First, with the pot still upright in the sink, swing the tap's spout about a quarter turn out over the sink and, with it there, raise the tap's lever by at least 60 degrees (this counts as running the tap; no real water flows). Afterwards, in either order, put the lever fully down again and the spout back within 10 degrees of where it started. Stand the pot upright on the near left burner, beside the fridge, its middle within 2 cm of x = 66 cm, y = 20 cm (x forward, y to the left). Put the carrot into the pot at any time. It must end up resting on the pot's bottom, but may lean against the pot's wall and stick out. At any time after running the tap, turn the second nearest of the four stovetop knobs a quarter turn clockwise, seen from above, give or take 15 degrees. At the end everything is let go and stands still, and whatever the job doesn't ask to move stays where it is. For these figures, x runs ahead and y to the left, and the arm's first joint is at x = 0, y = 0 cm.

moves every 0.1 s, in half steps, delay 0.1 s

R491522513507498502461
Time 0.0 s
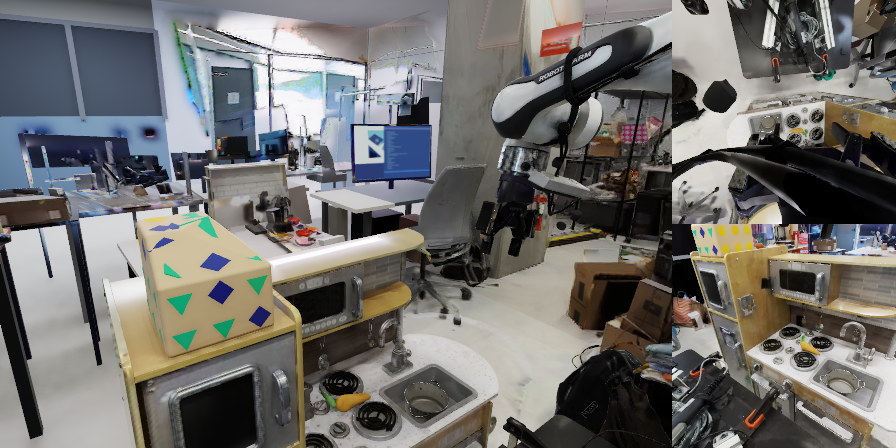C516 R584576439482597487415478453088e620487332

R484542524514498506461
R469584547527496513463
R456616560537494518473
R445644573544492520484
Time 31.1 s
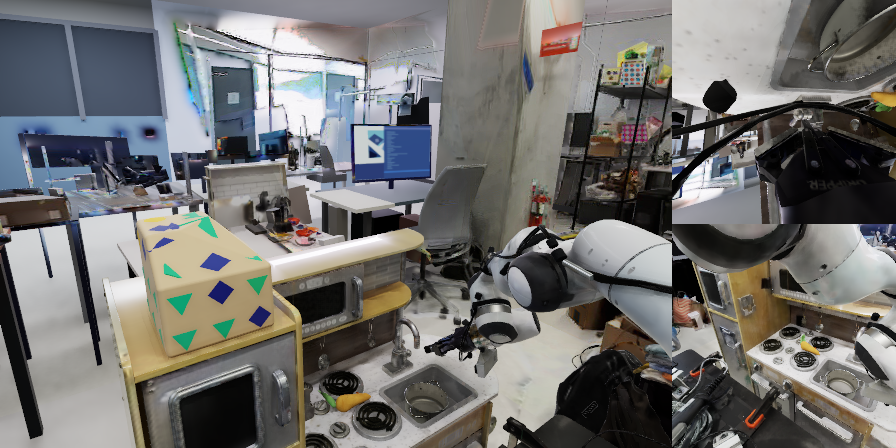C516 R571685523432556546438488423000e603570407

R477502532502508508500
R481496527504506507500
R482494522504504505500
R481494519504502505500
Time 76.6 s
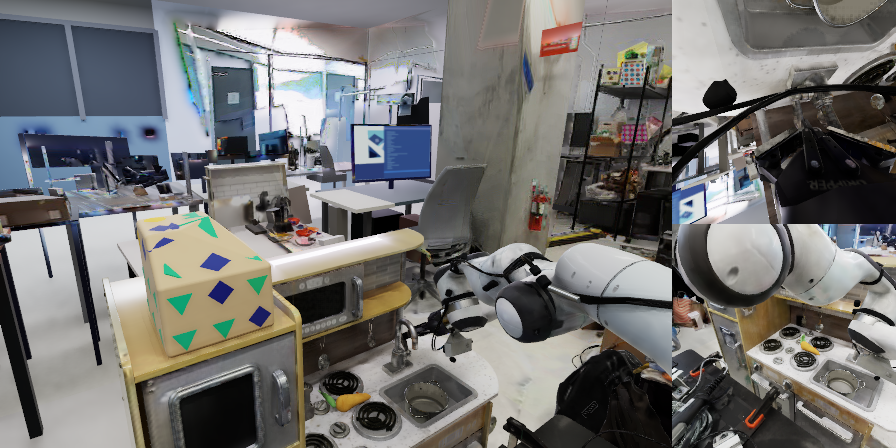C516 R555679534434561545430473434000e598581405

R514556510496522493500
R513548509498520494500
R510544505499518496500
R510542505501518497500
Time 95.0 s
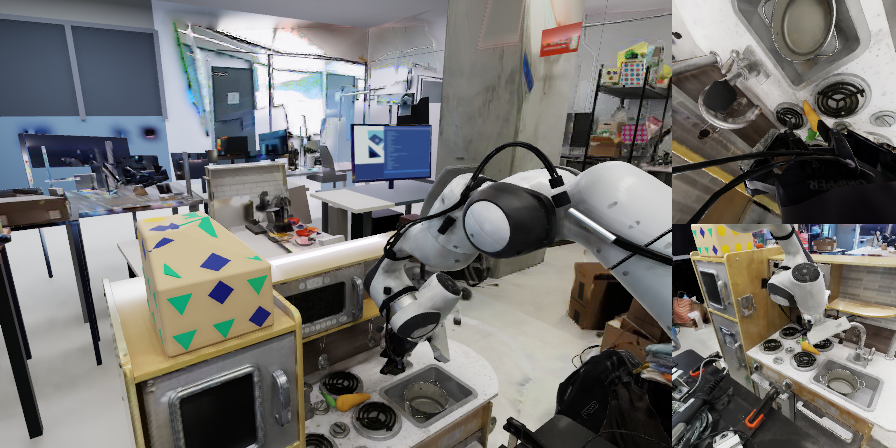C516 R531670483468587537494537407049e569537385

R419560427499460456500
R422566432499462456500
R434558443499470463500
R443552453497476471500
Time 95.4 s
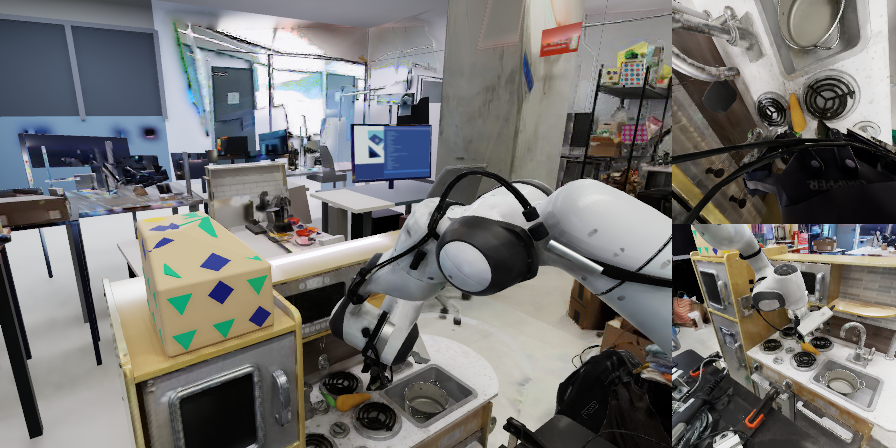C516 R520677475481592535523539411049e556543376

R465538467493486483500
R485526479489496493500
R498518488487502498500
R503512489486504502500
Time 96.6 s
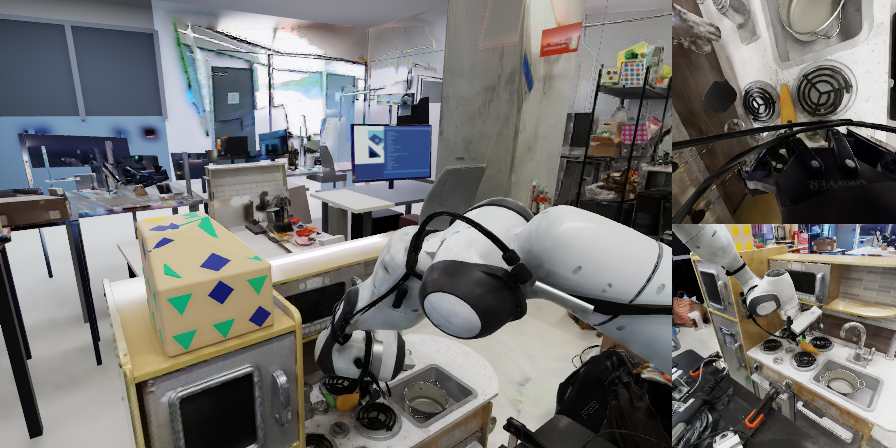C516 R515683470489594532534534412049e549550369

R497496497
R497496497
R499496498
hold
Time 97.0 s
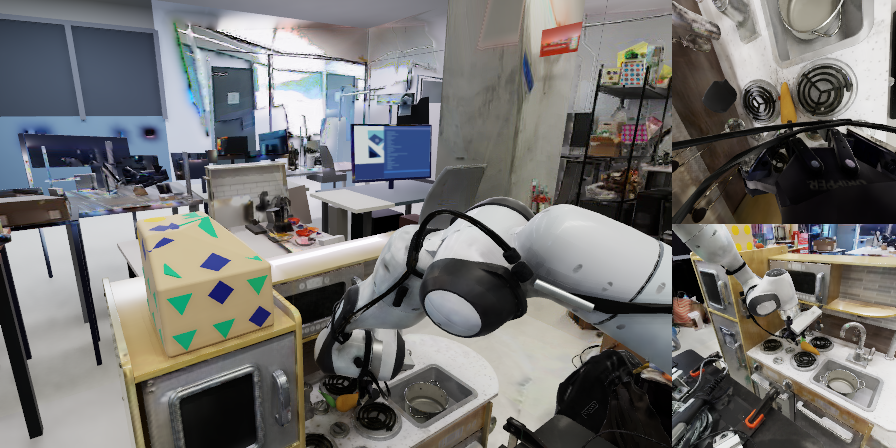C516 R514683470488594532534534412049e549549370

R504498499
R504500499
R505500496
R503500497
R503500497
R493516513
R484532528
R472548546500498500500
R464562566
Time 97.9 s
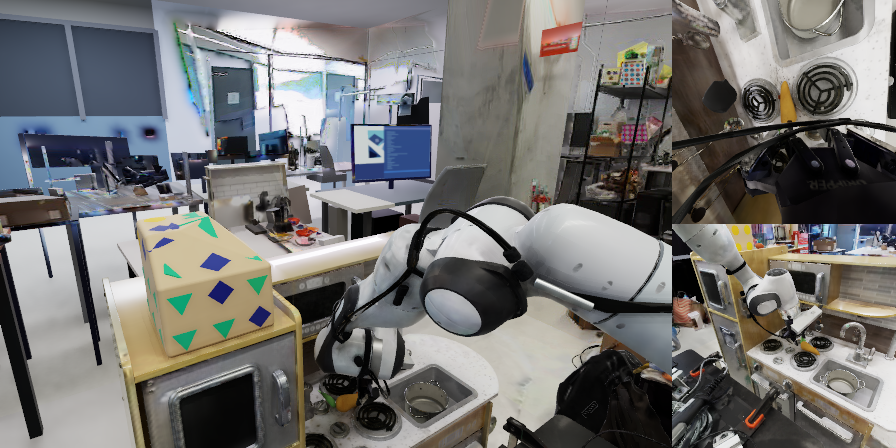C516 R514683470488594530535533412049e549550370

R468568564
R474568558506498498500
R476564545
R478558536
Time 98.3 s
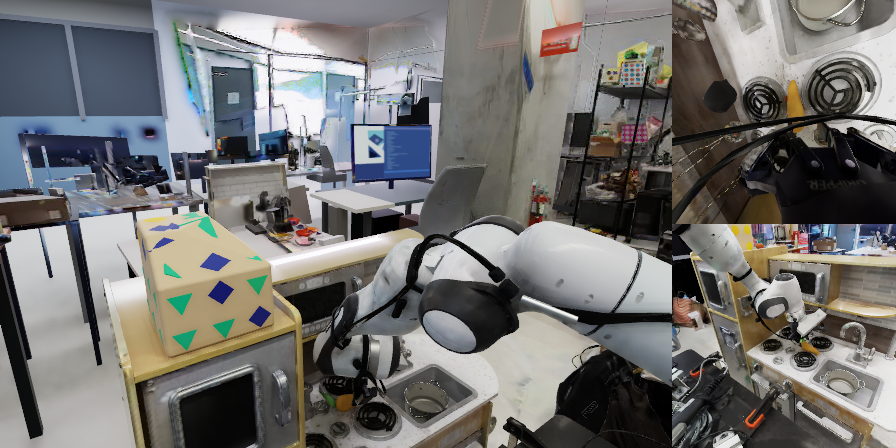C516 R511689476487595529535532412049e550558374

R478554532
R480550529
R482540524
R486532521
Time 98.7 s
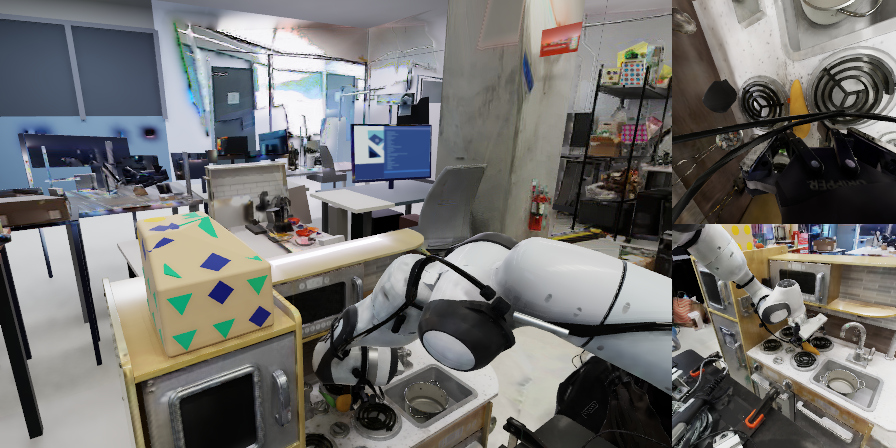C516 R510695479487594530536533412049e550565375

R486524517
R488518514
R487516512502500499460
R489516512502500499460
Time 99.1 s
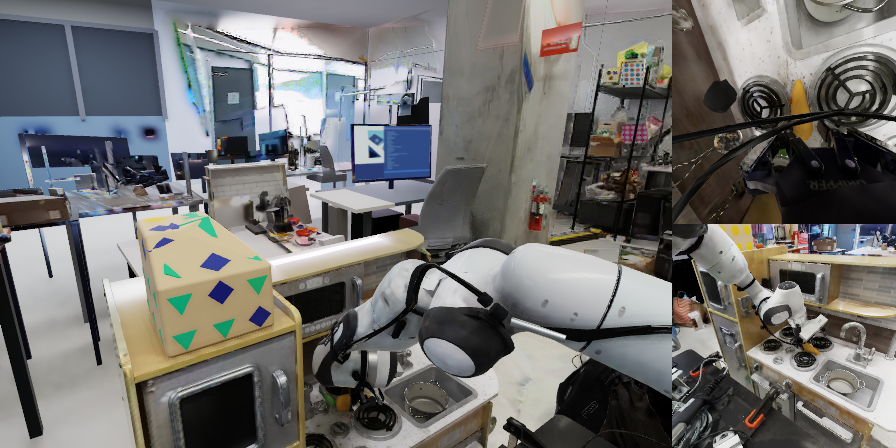C516 R509696479487594530536533413045e551568376

R491516511502500499460
R492514507502500499465
R494510502502500499471
R497510497502500499471
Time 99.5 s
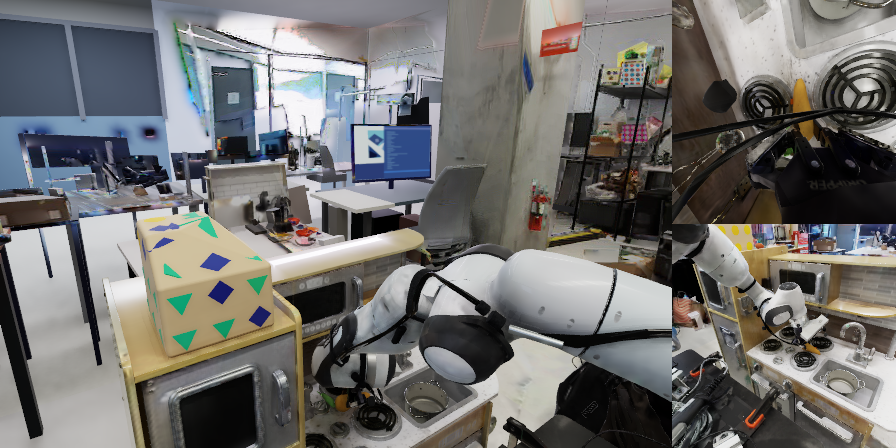C516 R508697481487594531535534413029e551570376

R500508494500500500471
R500506494
R500506494
R502506493
R502506493
R502506493
R502506493
R502506493
R502506493
R504486486
R507468481
R519444467
R530422455
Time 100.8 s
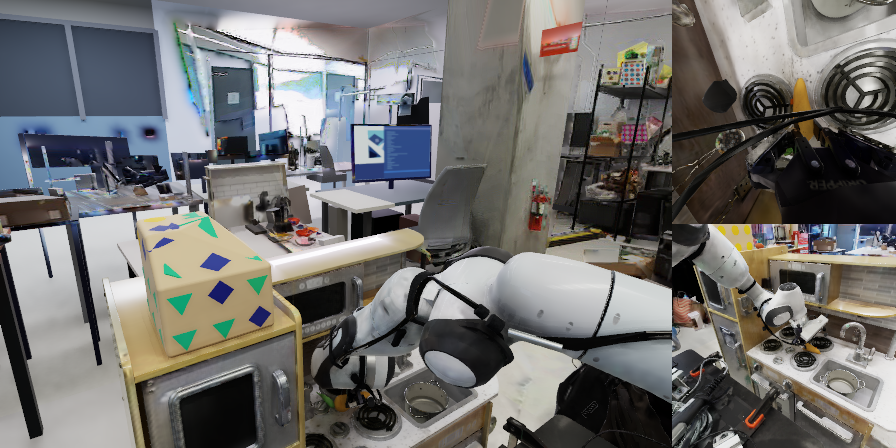C516 R508697482487594532536534413029e551570376

R548400439
R561386427
R563388420
R561398414e525336480
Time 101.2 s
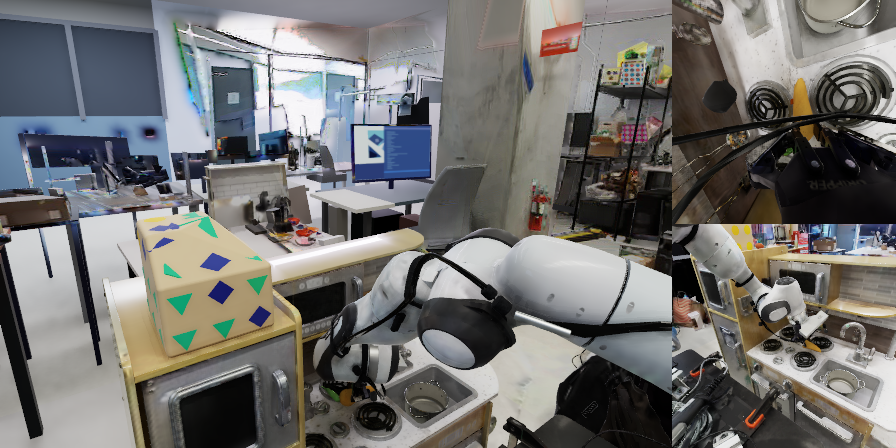C516 R513690479488594533535535413029e550561374

R546422425e524370484
R532442436
R523458451
R516466464
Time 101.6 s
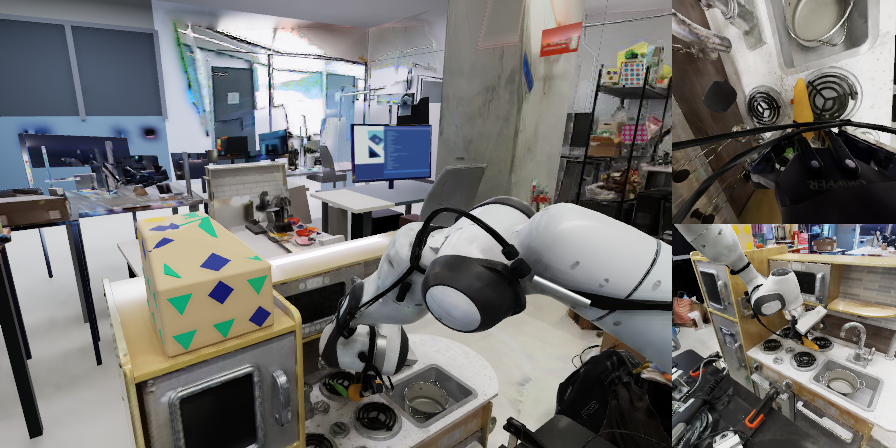C516 R517682473488594532534534412029e551549372

R514470471
R511470474
R509470476
R511472482
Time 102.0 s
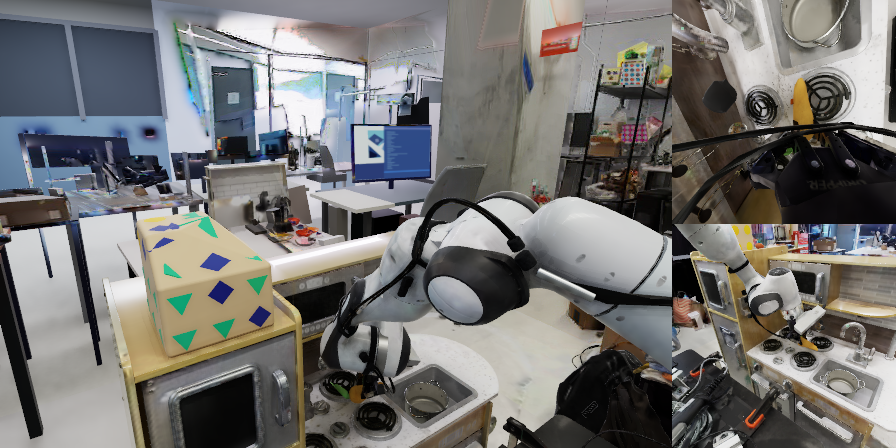C516 R518681471488594532535534413029e551547372

R511476488
R510484493
R506494498
hold
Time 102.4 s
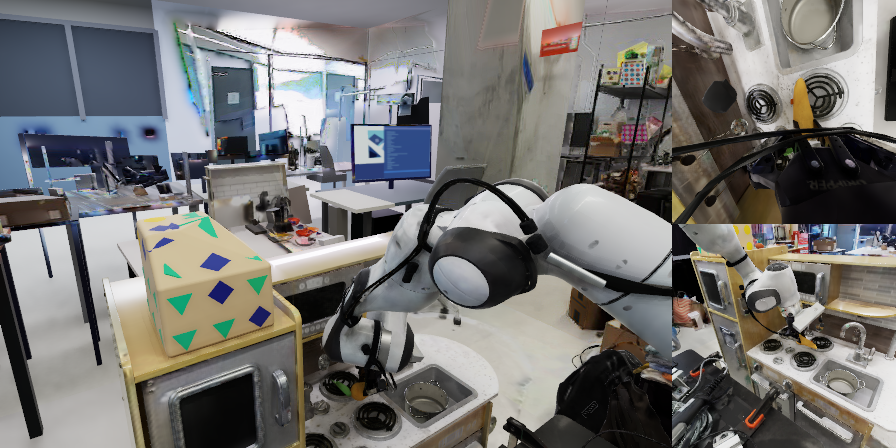C516 R519677469487594531536534413029e553542371

R498508501
R497510503
R497508505
R498508507
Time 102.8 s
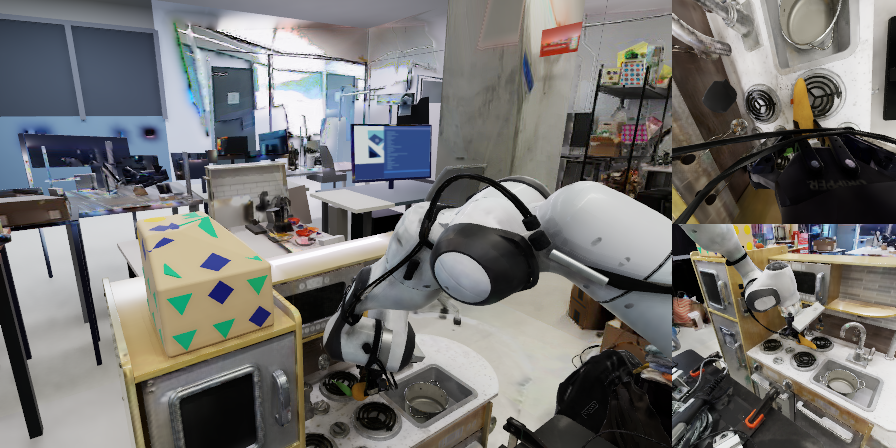C516 R519677468487594531536534413029e553541371

R498508507
R498508507
R498506507
R496504508
R496502508
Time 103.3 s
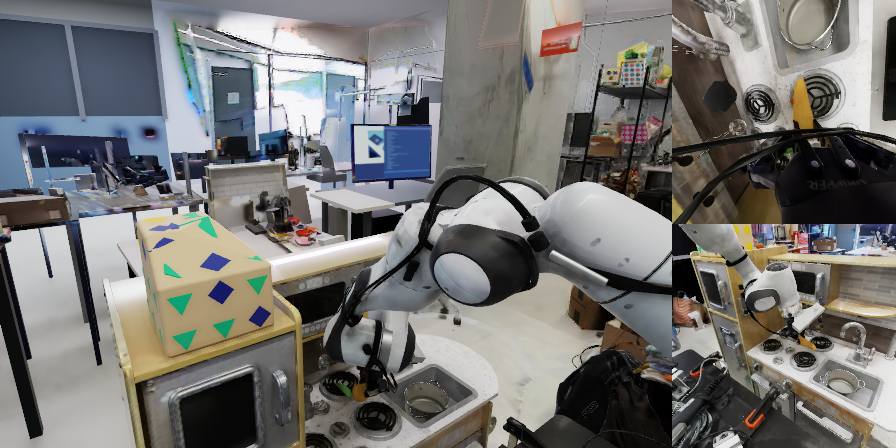C516 R520678468487594531536533413029e553541371

R496500508
R498500507
R499500504
hold
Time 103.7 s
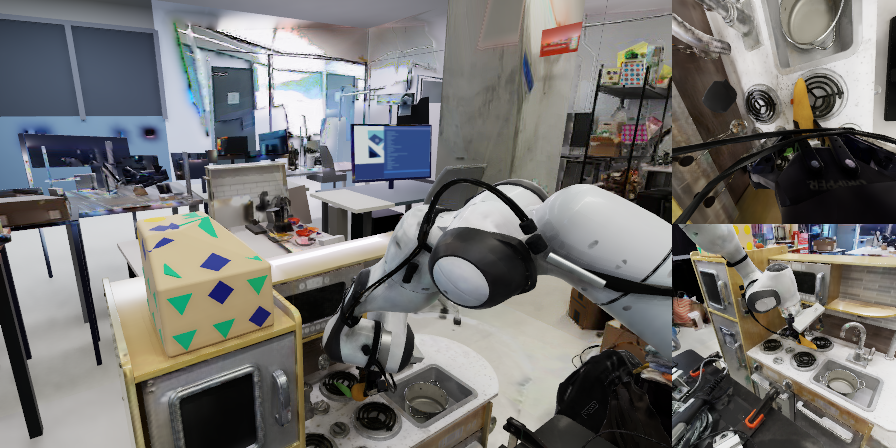C516 R519678469487594531536534413029e553542372

hold
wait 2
R504500499500504500490e499500498
R511504503498508501490e504500505
R526510509497516503490e511502515
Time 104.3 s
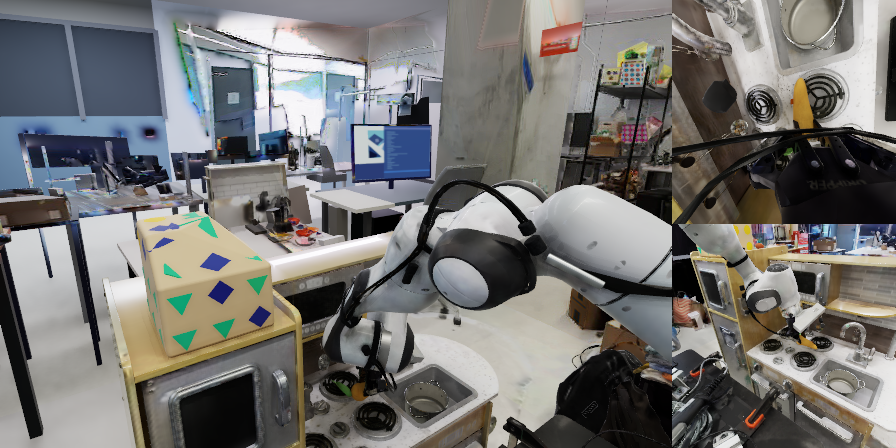C516 R519678470487594531535534413029e553543372

R543516516495526506490e522502529
R560524523494536508490e535502546
R572528530495544510490e550502560
R578528535494552514490e561502569
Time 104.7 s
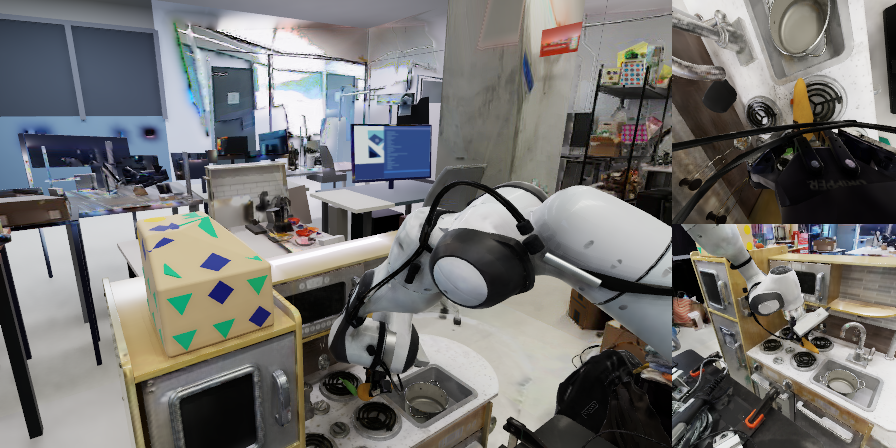C516 R526681473489594531518533407029e556544376

R582526535493558517490e571500572
R581522538494562521490e579498572
R579516538495564525490e585496572
R574510538496566528490e592494568
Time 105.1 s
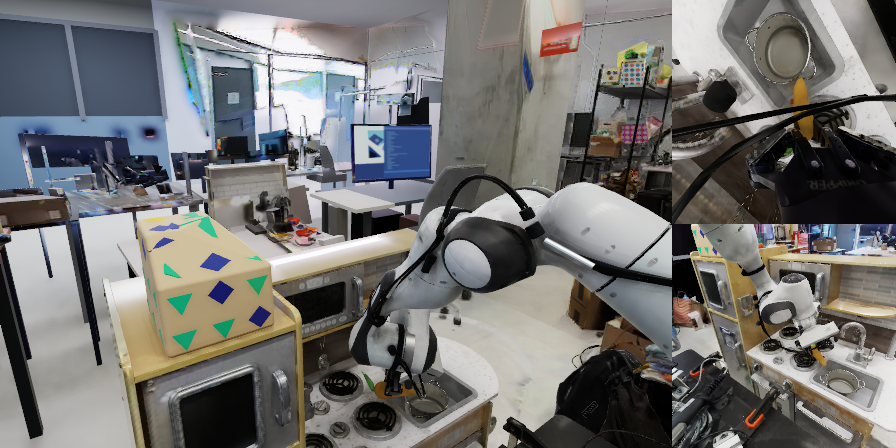C516 R538685479491594532490531405029e564545385

R570504537497568532490e597494564
R564496537498568534490e600492559
R560488538499568536490e600490553
R554480538499564536490e600490545
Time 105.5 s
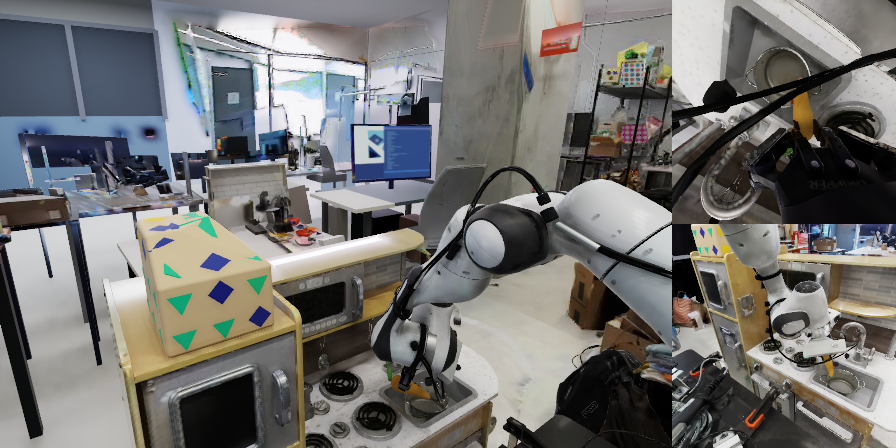C516 R551687487488593535448524418029e579546395

R547472538501560535490e598488539
R540468536501556535490e594488532
R535464531502550535490e585488524
R529464525502544533490e577488518
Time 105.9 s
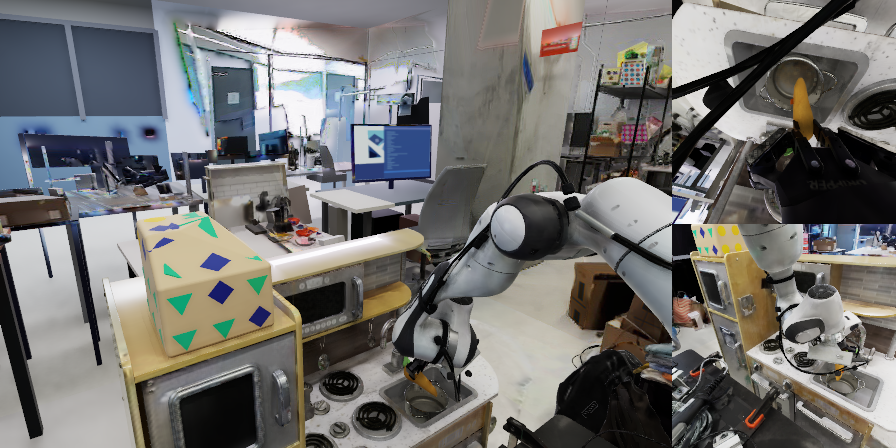C516 R559684495484590540424515436029e590546400

R521464521503536529490e564488512
R510468514503526522490e550488507
R502474506502516514490e535488504
R492482496502506508490e519488500
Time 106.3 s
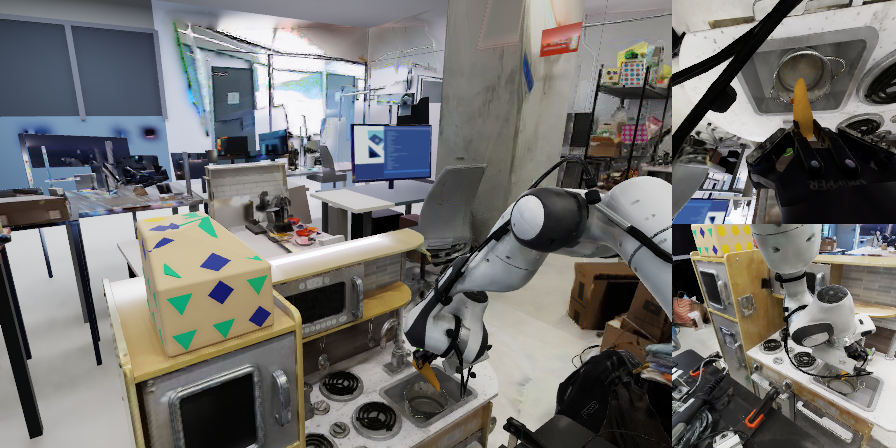C516 R564680500481588544412504453029e599546403

R488486489
R487488485
R489490485
R490490486
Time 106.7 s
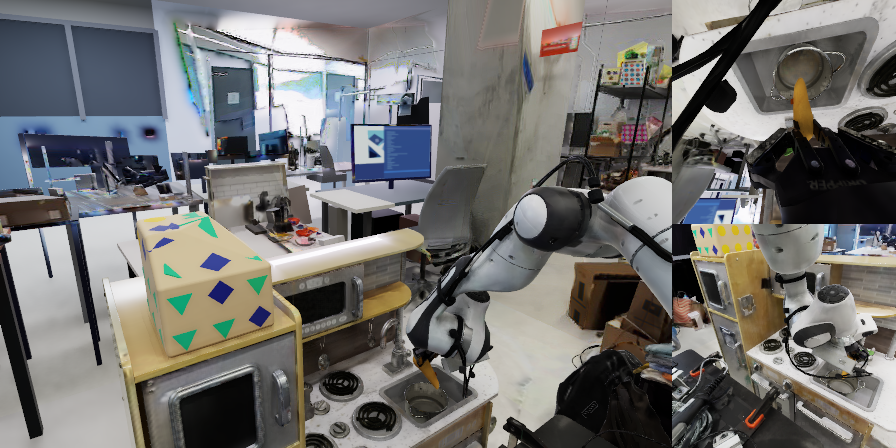C516 R564679500480587545410502456029e600546403

R490490486
R492490488
R497492490
R500490494
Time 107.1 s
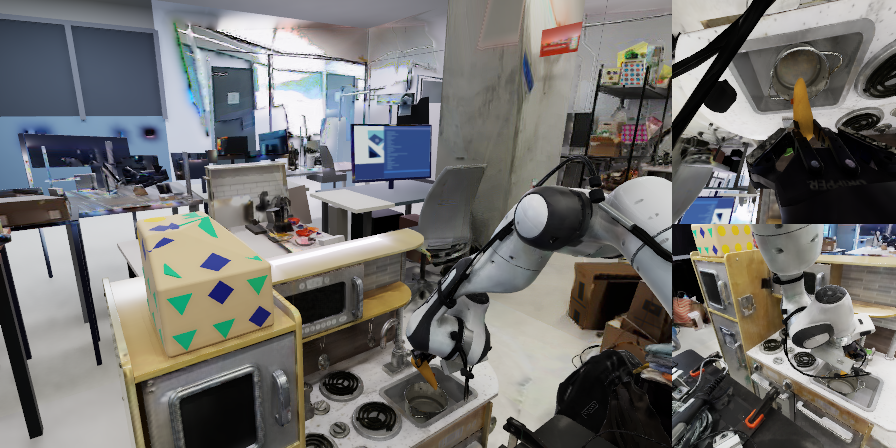C516 R563679499479586546411502455029e601545403

R503490497
R501490497
R501494497
hold
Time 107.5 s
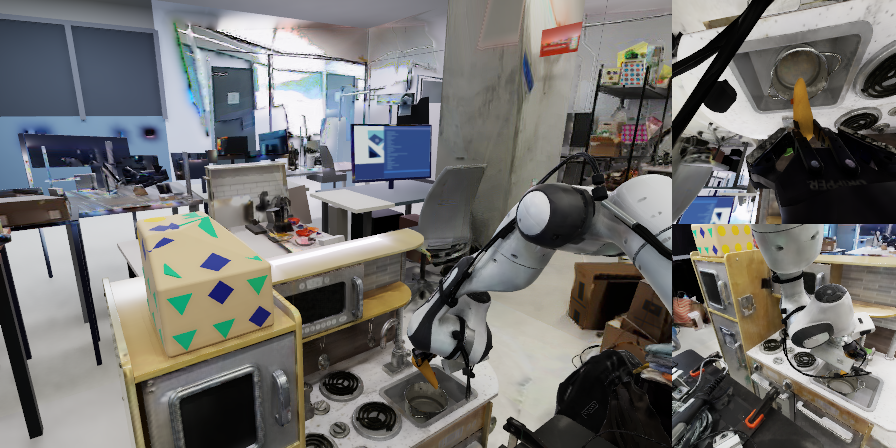C516 R563678499479586546411503455029e601545403

hold
R500504500
R498504501
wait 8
R501526502
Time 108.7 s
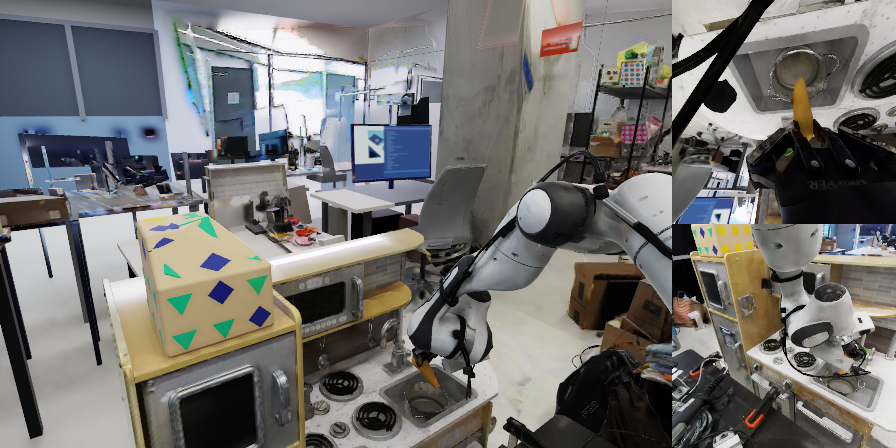C516 R563678498479587545411502455029e601544403

R501550502
R503578501
R503600503
R503590510
R502584514506502500490
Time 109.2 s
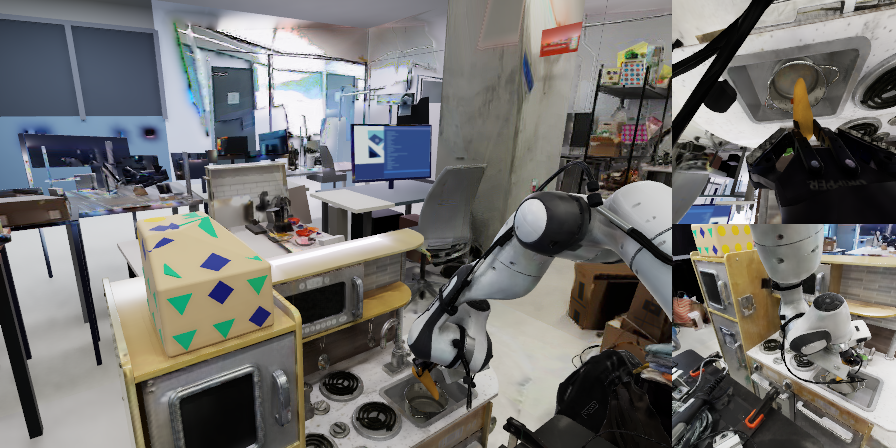C516 R564689495479588542411501454029e601550404

R502574518507502502490
R498560521509500501490
R498550521509500501490
R500542521509500501490
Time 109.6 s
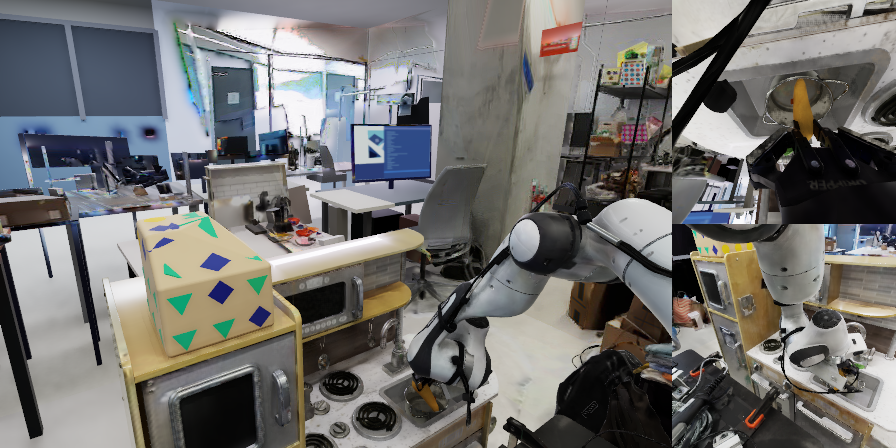C516 R564697495479588542411501455029e601558406

R500540521509500501490
R500538519509500501490
R500538519508500500490
R501530516508500500490
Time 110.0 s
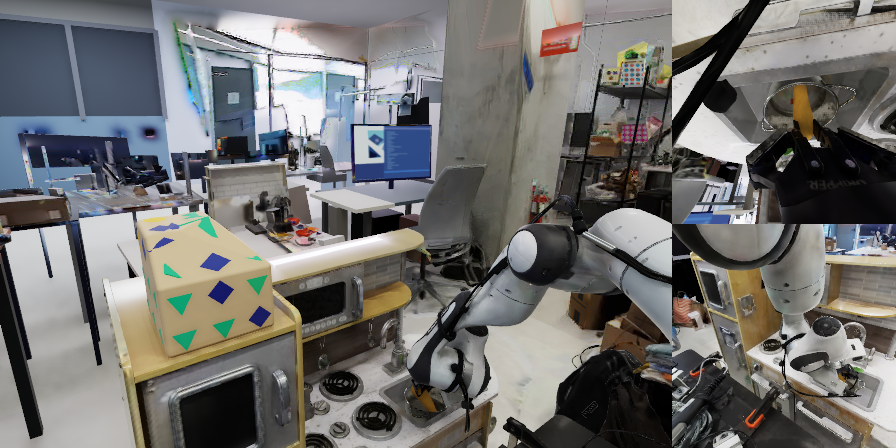C516 R564702496479588542411500455028e602563406

R501520516508500500490
R498512515508500500490
R498508515508498500490
R500506513508498500518
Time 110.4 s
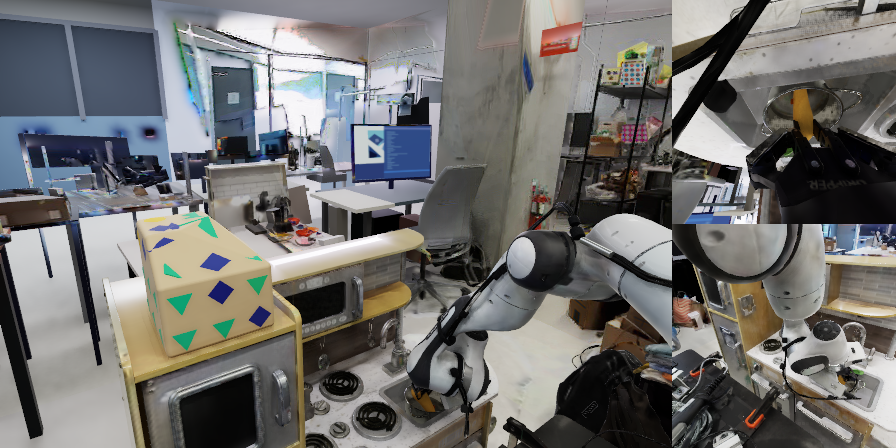C516 R564704496479588543410500455028e602566407

R501508510506498498518
R502508506504498499518
R503506503502498499510
hold
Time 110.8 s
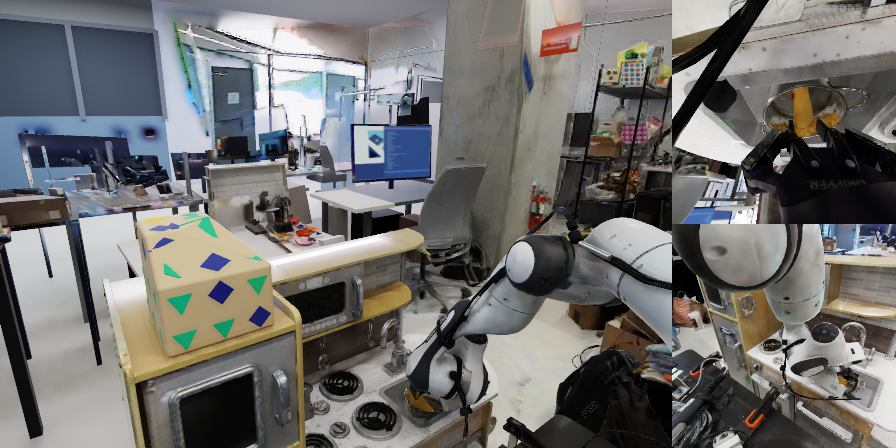C516 R564705497479587545411502455046e602568407

hold
hold
hold
hold
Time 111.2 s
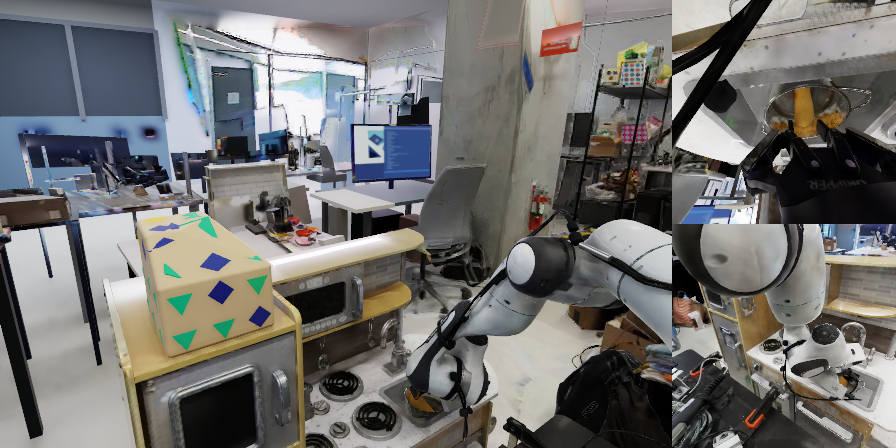C516 R564705498479586546411502455046e602569407

R499498496
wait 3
R502476493
R505456490
R508428485
R512404477
R522398470491506497482
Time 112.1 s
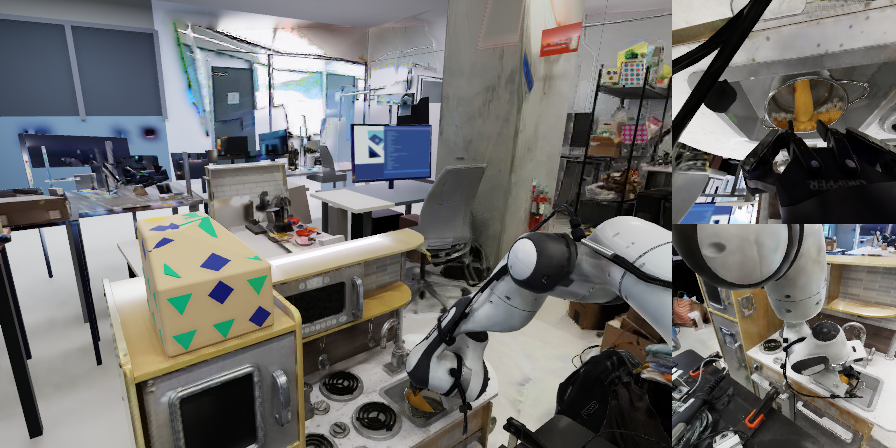C516 R564701499478586546411502455046e602565407

R532398463484510496482
R541428462473518494485
R547456462466522492500
R547476469464526490500
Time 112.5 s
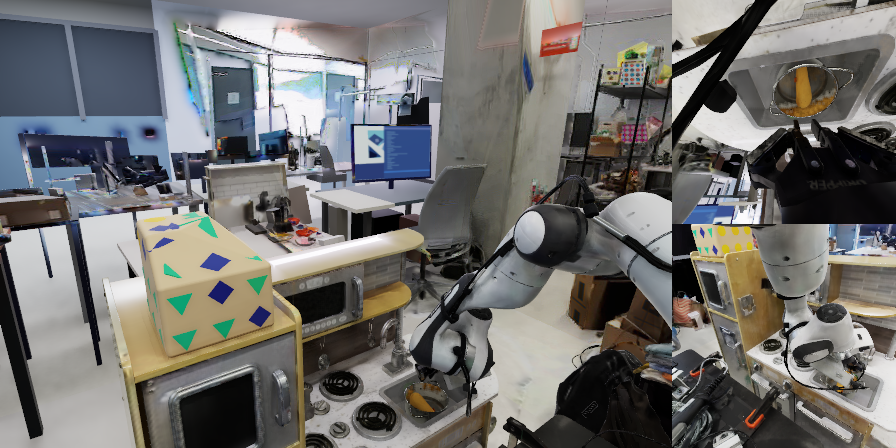C516 R567690498480588542410501457028e602553405

R540486475464530490500
R538494480465530490500
R534494487466532492500
R532496496468532491500
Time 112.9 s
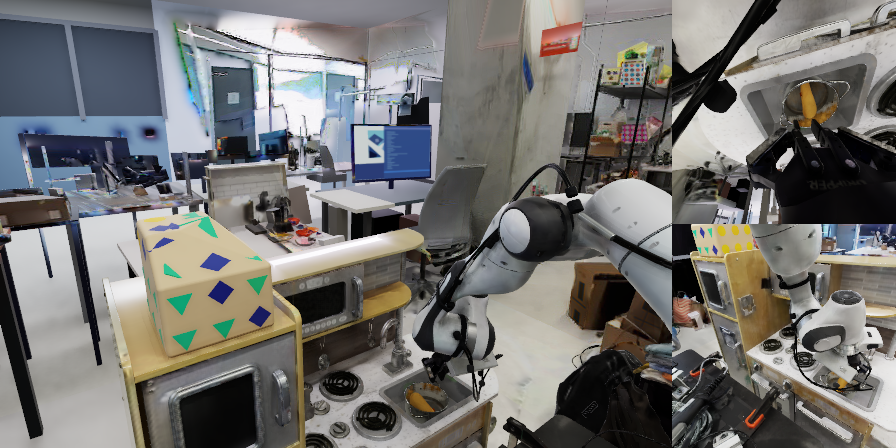C516 R574689494489596527406499466028e594547402

R530496501470532492500
R520494504478526496500
R514498506482522495500
R513504507482520497500
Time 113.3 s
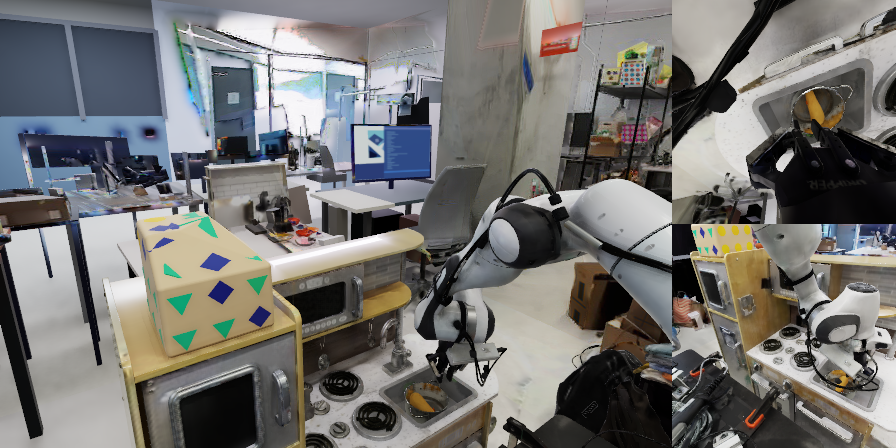C516 R579689493495599514403499477028e589547400

R513508507482520495500
R509508510486518496500
R509506510486518494500
R509506510486518494500
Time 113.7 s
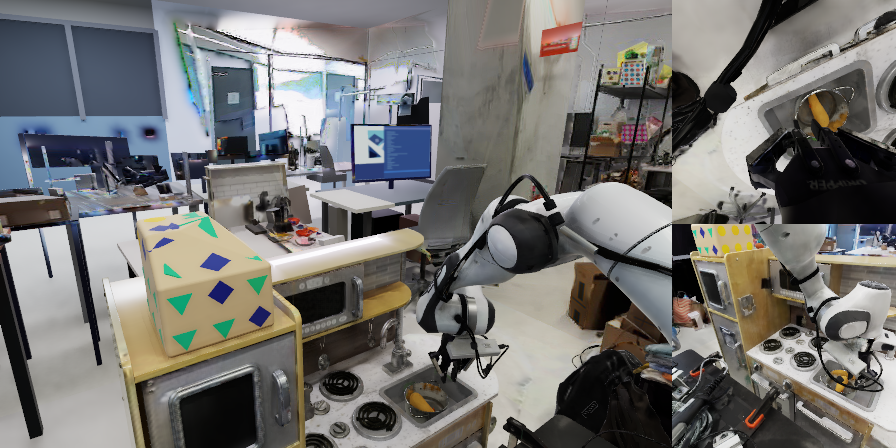C516 R582689493497600506401498483028e589548401

R507506508487516493500
R504504511492512494500
R499502511494510495500
R494502508496508495500
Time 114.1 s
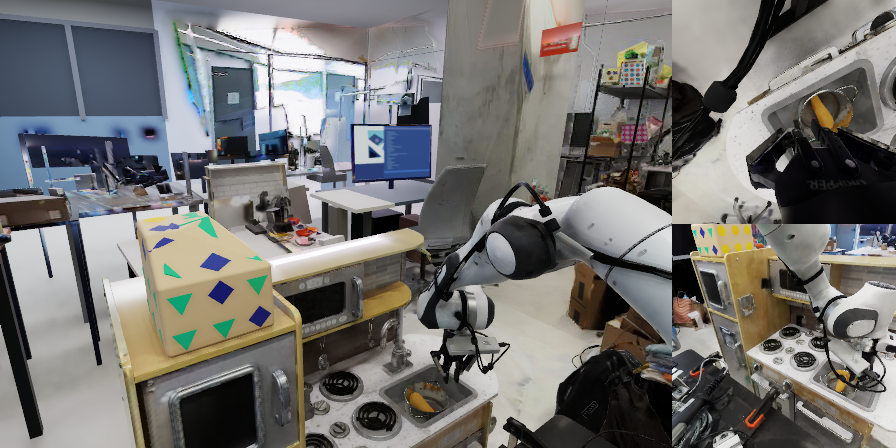C516 R584690493498600501401498488028e589550401

R494500508499508496500
R494500506499506496500
R495500506499504496500
R497500503
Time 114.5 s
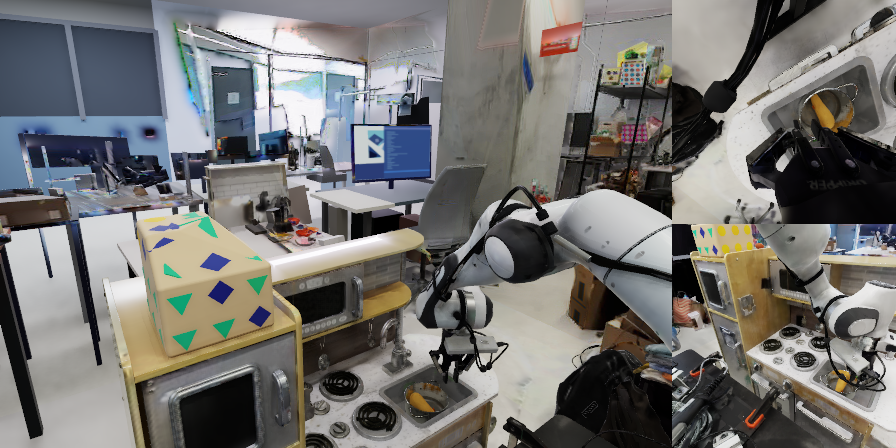C516 R583690493499600500400499490028e588551401

hold
hold
hold
hold
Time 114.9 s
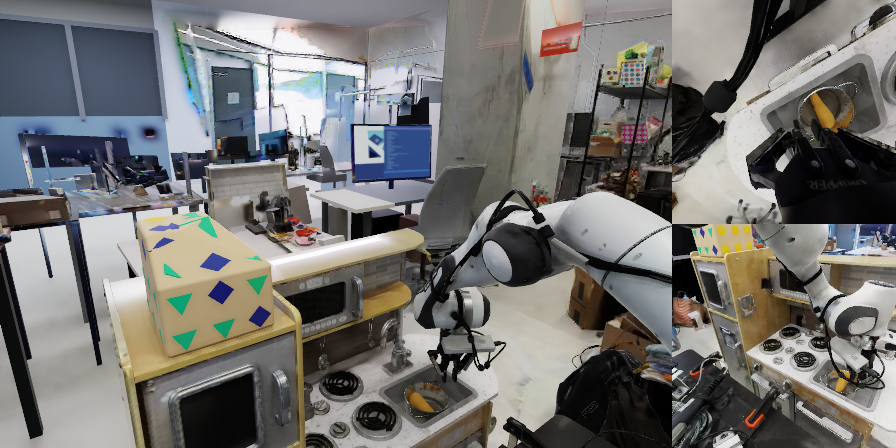C516 R583690494500600500400500491028e587552401

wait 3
R499520498500502500500
R499542498500504500500
R499564498
R496582501501506502500
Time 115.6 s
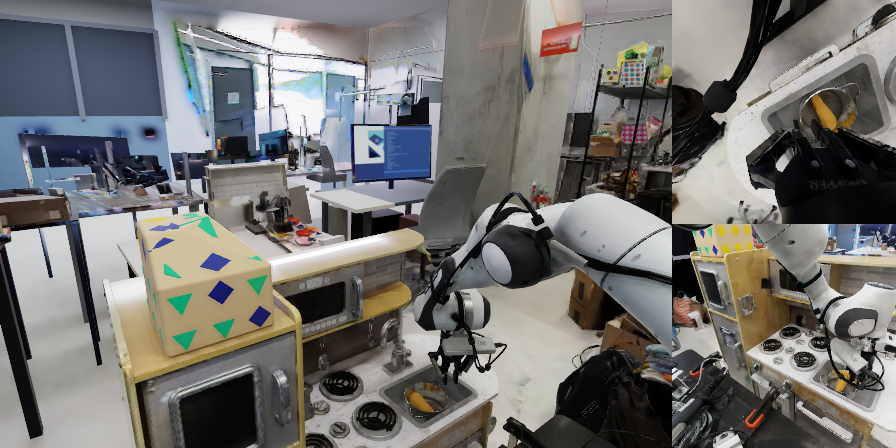C516 R583692493501600499400501492028e587554401

R495576506503506503500
R493564511503506503500
R492550515506504505500
R493538519506504505500
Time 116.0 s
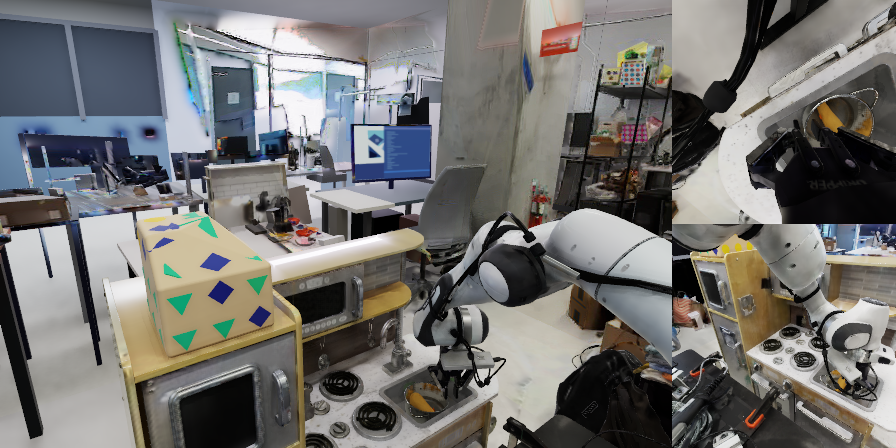C516 R584703491503600497400502493028e587562402

R493534519506504506500
R493532517506504506500
R494526514506502506500
R494518514506502505500
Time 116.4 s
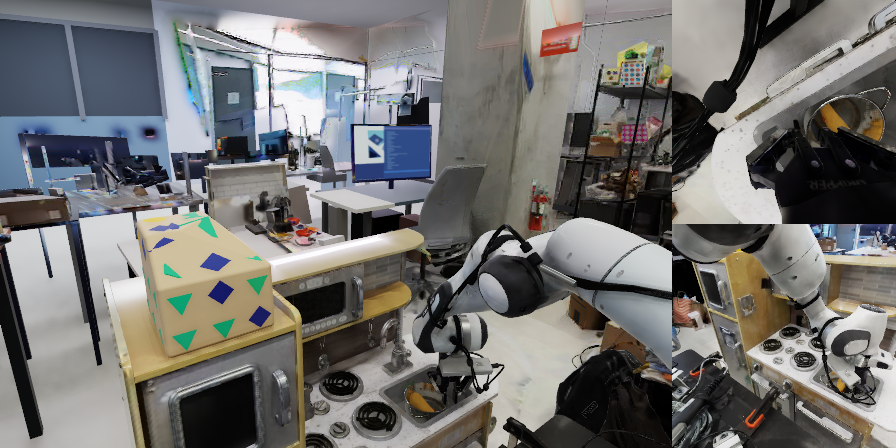C516 R584707492502600497400502494028e587566403

R494510514506502505500
R494506514504502505500
R493504513504502505472
R495504510504502505472
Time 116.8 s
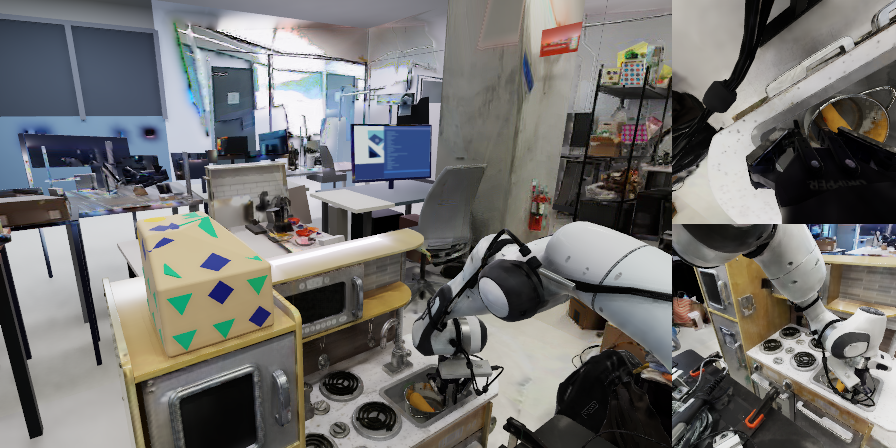C516 R583708492502600498400502494027e587568403

R496504508504502505475
R497504505503502503485
R500504500501502502492
R501506496500500500493
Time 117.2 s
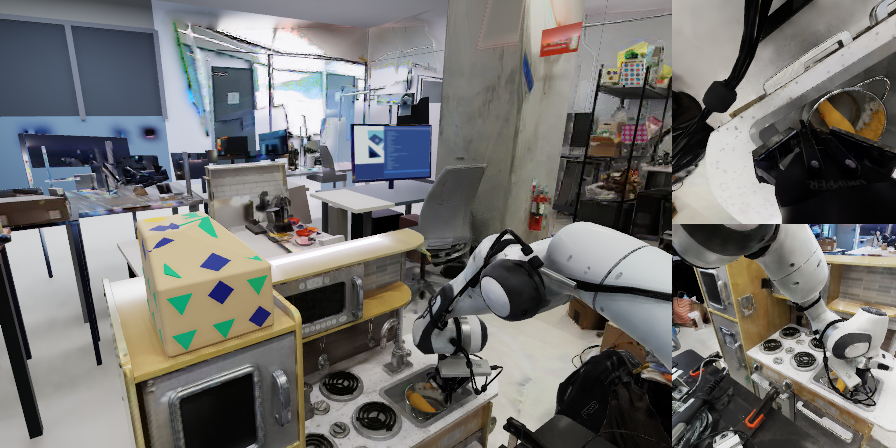C516 R583708494500600500400500495007e588568403

R501506496500500500493
R501506496
R501506496
R501506496
R501504496
R501504496
R501504496
R501482496
R501458496
R500430494
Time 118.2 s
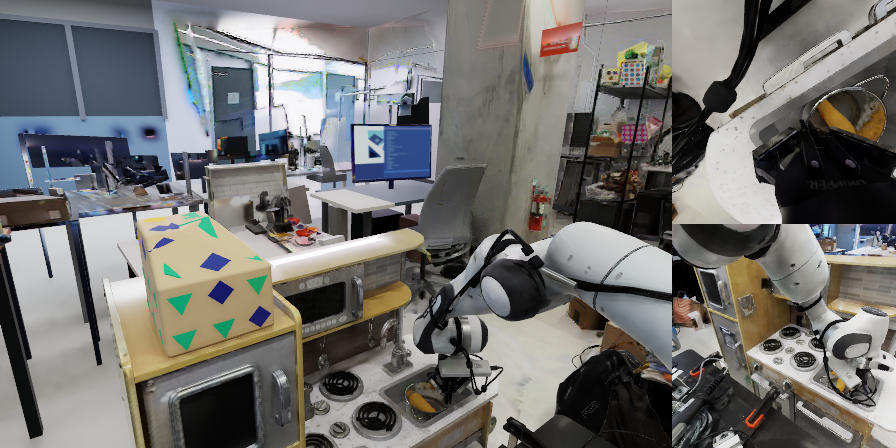C516 R583708494500600500400500495007e589568403

R502402493
R501380491
R502364487
R501356483
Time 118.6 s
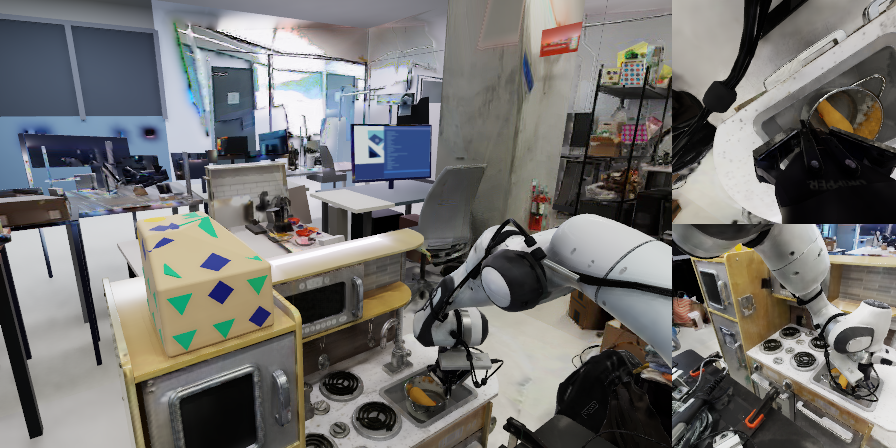C516 R583701496500600502400500496006e588563403

R503356476496496499494
R486364460493492498494
R469374447491488499494
R446404433491482499494
